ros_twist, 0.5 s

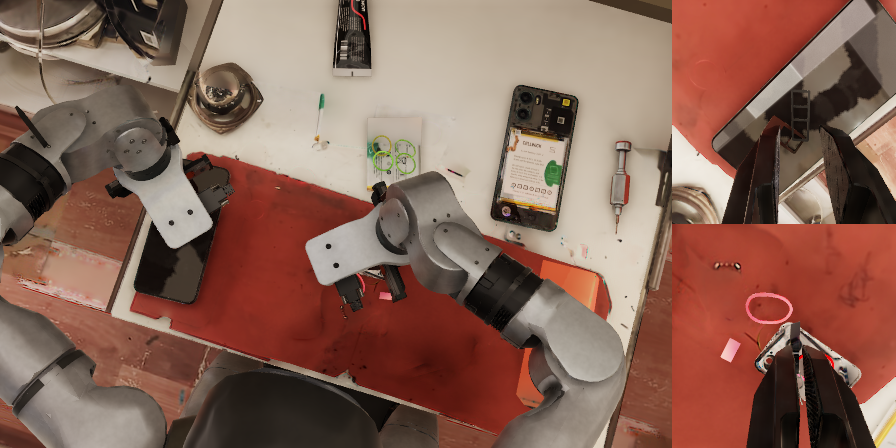R 241 -7 29, -18 19 -97, 77 64 -2, 4. L 227 203 55, -19 -20 -96, -76 65 1, 21. Camera 101 -11 932, 18 6 -98, 30 -95 0

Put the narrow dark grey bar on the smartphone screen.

right_twist: {linear: {x: 0.006, y: -0.007, z: 0.012}, angular: {x: 0.00, y: 0.00, z: 0.00}}
right_gripper: {position: 0.000}
left_twist: {linear: {x: 0.000, y: 0.000, z: 0.000}, angular: {x: 0.00, y: 0.00, z: 0.00}}
left_gripper: {position: 0.021}
